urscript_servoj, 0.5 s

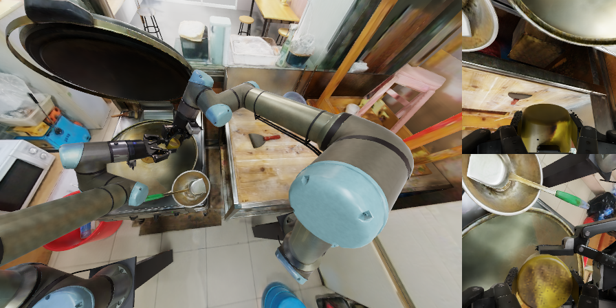R joints 114 -66 85 -112 -56 5, 481 109 947, -20 52 -83, -29 78 56, 59. L joints 60 -75 132 -201 -124 23, 475 120 937, 31 -81 -50, 94 35 0, 55. Camera 90 -1 1506, 45 -21 -87, -24 -96 11
servoj([1.9895, -1.1565, 1.4902, -1.9515, -0.9854, 0.0814]) # right
rq_move(82) # right
servoj([1.0539, -1.3109, 2.3097, -3.5033, -2.1644, 0.3972]) # left
rq_move(96) # left

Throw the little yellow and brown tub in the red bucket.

servoj([1.9386, -1.2109, 1.4668, -1.8368, -0.9846, 0.0197]) # right
rq_move(0) # right
servoj([1.0702, -1.3300, 2.3182, -3.4772, -2.1759, 0.4173]) # left
rq_move(212) # left
